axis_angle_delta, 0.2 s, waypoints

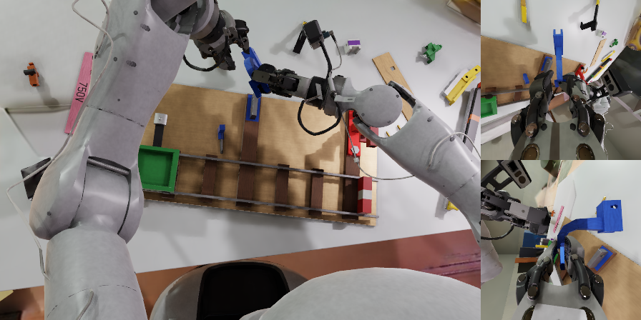R 505 52 143, 38 88 -29, 31 -41 -86, 13. L 537 93 177, 8 -53 -85, 34 -78 52, 24. Camera 155 195 868, 23 -14 -96, -3 -99 14

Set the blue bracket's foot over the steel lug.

right position: 0.1 0.0 -0.1; rotation: -0.35 -0.35 0.87 0.7; gripper: 0.0
left position: -0.1 0.0 0.1; rotation: 0.47 0.20 -0.86 0.6; gripper: 2.3
